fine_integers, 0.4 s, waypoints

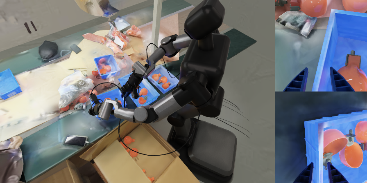R 446 131 85, 34 39 -86, 56 64 52, 20. L 599 318 78, 64 -20 -74, -42 -90 -13, 32. Camera 49 744 1148, 24 -54 -81, -91 -41 0
44568,13102,8497,10053,26741,7458,2016,59909,31752,7832,28120,-7054,11115,3214

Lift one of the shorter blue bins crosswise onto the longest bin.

44644,13700,7654,10003,26782,7462,2001,59968,32005,7208,28092,-6988,11159,3200
